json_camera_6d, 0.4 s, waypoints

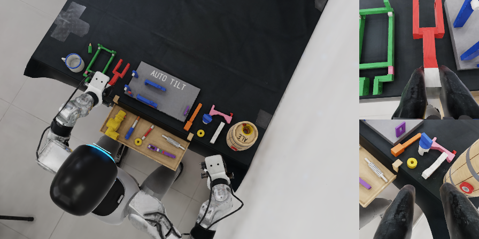R 109 126 1083, -6 -60 80, 97 -23 -10, 27. L -251 -121 1207, 35 -46 81, 86 50 -9, 14. Camera 1220, 0 -19 -98
{"right": {"position": [0.109, 0.126, 1.083], "rotation": [-0.240, -0.764, -0.599, 0.969, -0.228, -0.096], "gripper": 0.027}, "left": {"position": [-0.251, -0.121, 1.207], "rotation": [0.360, -0.733, -0.577, 0.863, 0.497, -0.093], "gripper": 0.014}}

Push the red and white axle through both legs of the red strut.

{"right": {"position": [0.079, 0.122, 1.102], "rotation": [-0.629, -0.603, -0.490, 0.746, -0.645, -0.165], "gripper": 0.028}, "left": {"position": [-0.251, -0.121, 1.207], "rotation": [0.360, -0.734, -0.577, 0.863, 0.497, -0.094], "gripper": 0.000}}
